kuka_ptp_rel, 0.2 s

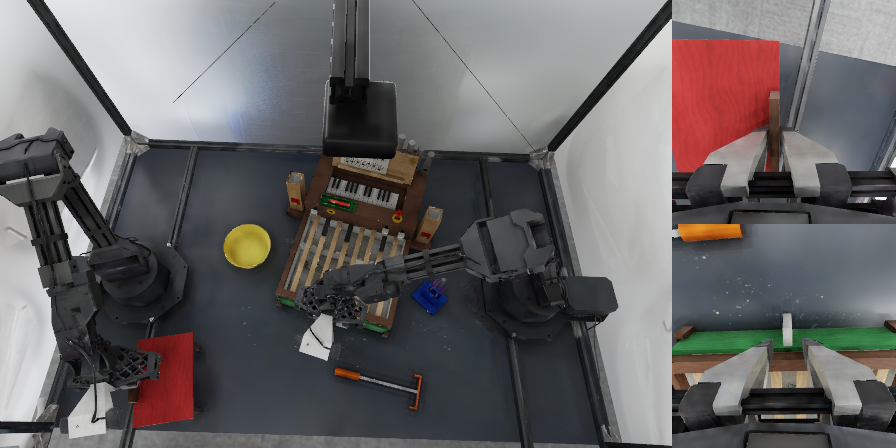R joints 6 30 -6 4 64 -69, -72 7 72, -8 2 -100, 25 97 0, 29. L joints -73 -22 50 1 52 7, -227 398 118, -18 -3 -98, -18 98 0, 8. Camera -283 6 998, 43 0 -90, 4 -100 2

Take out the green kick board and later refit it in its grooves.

R: PTP_REL {A1 0.05, A2 -0.08, A3 0.13, A4 0.01, A5 -0.07, A6 0.05}
R: GRIP(28.8)
L: PTP_REL {A1 -0.05, A2 -0.11, A3 0.01, A4 0.01, A5 0.10, A6 -0.08}
L: GRIP(0.0)
